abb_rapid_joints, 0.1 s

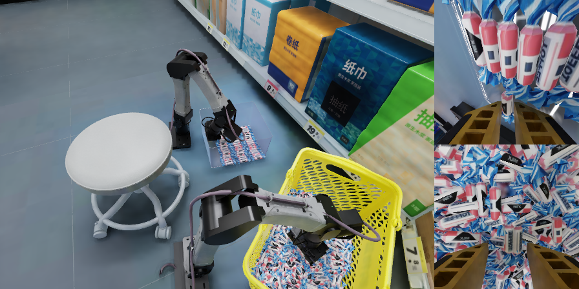R joints -3 101 74 -58 0 -23, 334 -327 91, 8 0 -100, 34 -94 3, 43. L joints -36 95 40 -62 -13 -41, 127 266 18, -21 44 -87, -1 -89 -45, 12. Camera 38 -500 821, 11 65 -75, 99 -17 0
T_ROB_R: MoveAbsJ [-3.1,101.0,73.6,-58.1,0.1,-23.1], vmax, fine, tool0;
T_ROB_R: g_MoveTo 42.8;
T_ROB_L: MoveAbsJ [-36.2,94.7,40.0,-61.6,-13.1,-41.1], vmax, fine, tool0;
T_ROB_L: g_MoveTo 11.8;

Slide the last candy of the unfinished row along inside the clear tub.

T_ROB_L: MoveAbsJ [-36.5,93.3,40.3,-60.3,-8.4,-40.3], vmax, fine, tool0;
T_ROB_L: g_MoveTo 11.7;
